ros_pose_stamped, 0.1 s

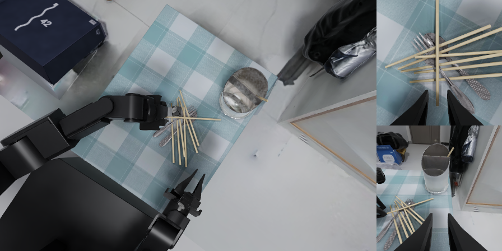R 444 -239 185, 95 -3 -32, -2 -100 2, 20. L 540 -64 53, 22 -39 -89, -87 -50 0, 25. Camera 486 -180 936, 8 5 -100, 53 -85 0
right_pose: {position: {x: 0.4445, y: -0.2392, z: 0.1852}, orientation: {x: 0.811, y: -0.002, z: 0.584, w: 0.016}}
right_gripper: {position: 0.0195}
left_pose: {position: {x: 0.5399, y: -0.0636, z: 0.0526}, orientation: {x: 0.842, y: -0.488, z: 0.201, w: 0.116}}
left_gripper: {position: 0.0250}

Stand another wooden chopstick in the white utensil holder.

right_pose: {position: {x: 0.4444, y: -0.2392, z: 0.1852}, orientation: {x: 0.812, y: -0.002, z: 0.584, w: 0.016}}
right_gripper: {position: 0.0202}
left_pose: {position: {x: 0.5426, y: -0.0671, z: 0.0435}, orientation: {x: 0.841, y: -0.487, z: 0.204, w: 0.119}}
left_gripper: {position: 0.0260}
